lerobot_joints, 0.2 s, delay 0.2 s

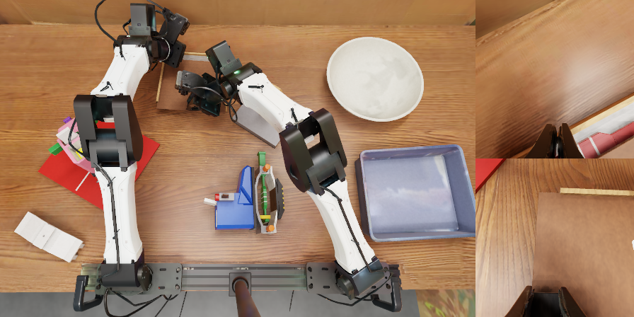R joints 32 148 121 -34 -36 -45, 455 147 49, 4 71 -70, 100 -7 -1, 18. L joints 0 149 125 -29 19 24, 636 185 50, 56 -35 -75, -52 -85 1, 0. Camera 55 23 816, 30 -1 -95, 0 -100 1
{"right_j1.pos": 31.6, "right_j2.pos": 147.5, "right_j3.pos": 120.7, "right_j4.pos": -33.9, "right_j5.pos": -35.5, "right_j6.pos": -44.5, "right_grip.pos": 19, "left_j1.pos": -0.5, "left_j2.pos": 149.0, "left_j3.pos": 124.7, "left_j4.pos": -28.8, "left_j5.pos": 19.4, "left_j6.pos": 23.8, "left_grip.pos": 0}

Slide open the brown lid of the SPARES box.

{"right_j1.pos": 35.9, "right_j2.pos": 134.6, "right_j3.pos": 99.0, "right_j4.pos": -24.2, "right_j5.pos": -35.4, "right_j6.pos": -40.5, "right_grip.pos": 0, "left_j1.pos": -0.4, "left_j2.pos": 150.7, "left_j3.pos": 123.4, "left_j4.pos": -29.5, "left_j5.pos": 18.6, "left_j6.pos": 24.0, "left_grip.pos": 0}
